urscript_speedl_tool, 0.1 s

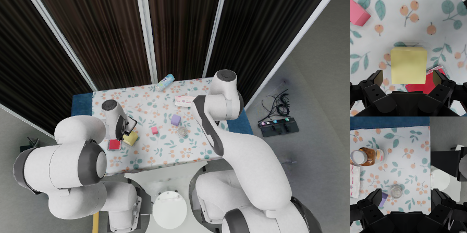R 172 862 434, -1 100 -1, 7 -1 -100, 85. L -303 1065 440, 0 100 0, -47 0 -88, 85. Camera 1173, -1 89 46, 100 1 0

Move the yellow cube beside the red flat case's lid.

speedl(in_tool([0.000, 0.000, 0.000, 0.00, 0.00, 0.00]), a=5) # right
rq_move(0) # right
speedl(in_tool([0.003, 0.007, 0.058, 0.00, 0.00, 0.00]), a=5) # left
rq_move(0) # left
